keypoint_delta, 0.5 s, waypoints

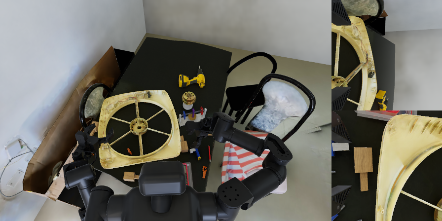R 136 1105 530, -36 93 -2, -10 -2 99, 81. L -375 965 571, 25 27 93, 97 -2 -25, 108. Camera 1185, -1 82 57, 100 2 0

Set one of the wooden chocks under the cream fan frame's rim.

R491501495511500490500503497
